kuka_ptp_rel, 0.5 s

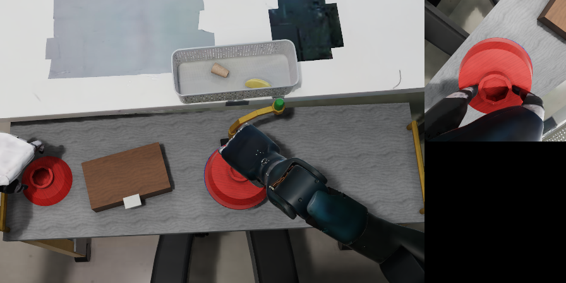R joints -41 -22 45 -12 -59 10 59, 403 -44 26, -2 -2 -100, 71 71 -3, 47, tips -3 84 170, -4 152 178, -13 98 123, -34 102 116, -48 104 110. L joints -22 57 -29 13 41 -17 -10, 424 370 -7, -6 3 -100, 86 -50 -7, 67, tips 1 106 135, 1 197 134, 10 127 91, 27 127 89, 49 130 87. Camera 172 20 1004, 28 -1 -96, -4 -100 0

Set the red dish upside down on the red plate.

R: PTP_REL {A1 1.21, A2 0.32, A3 -0.94, A4 1.08, A5 -0.76, A6 -1.75, A7 -1.32}
R: GRIP(0.0)
L: GRIP(69.6)
